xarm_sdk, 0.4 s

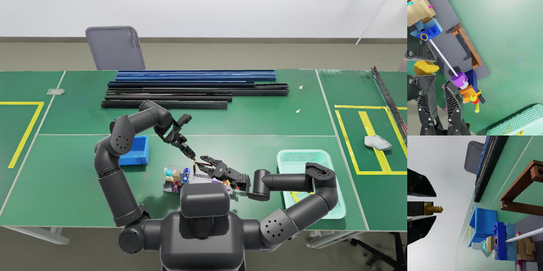R 395 21 260, 56 79 -26, -83 54 -15, 30. L 423 65 275, -18 -48 -86, -54 -68 49, 22. Camera -161 -12 1384, 54 1 -84, 1 -100 -1
right.set_servo_cartesian([395.3, 21.4, 260.0, -151.1, 72.5, -95.2])
right.set_gripper_position(236)
left.set_servo_cartesian([422.9, 64.8, 275.5, 150.2, -7.7, -34.3])
left.set_gripper_position(170)

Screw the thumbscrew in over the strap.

right.set_servo_cartesian([368.0, -23.4, 263.1, -205.2, 76.7, -155.0])
right.set_gripper_position(245)
left.set_servo_cartesian([410.6, 75.9, 244.2, 160.8, -6.0, -41.7])
left.set_gripper_position(0)
